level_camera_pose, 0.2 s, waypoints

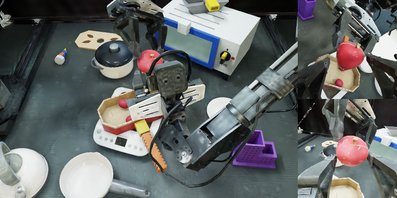R -3 375 392, -29 -3 96, 96 -7 29, 53. L -9 359 417, 27 50 -82, -62 -56 -54, 62. Camera 559, -2 77 63, 100 2 0
R499594348471497596596493529053 L498590354527550418438444446062

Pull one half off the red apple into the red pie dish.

R499594348471497596596493529040 L497590353526550417437444446063
